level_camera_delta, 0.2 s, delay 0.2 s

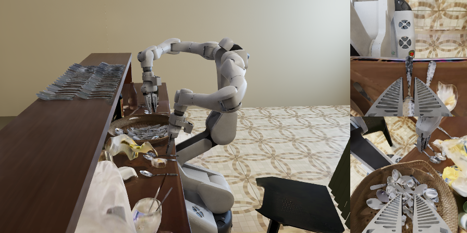R -142 621 1812, 11 96 -25, -69 -11 -71, 27. L -40 793 1570, -25 97 -2, 7 0 -100, 27. Camera 814, 0 34 94, 100 0 0

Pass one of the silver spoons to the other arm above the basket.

R500500500500500500501 L501503499500500500501
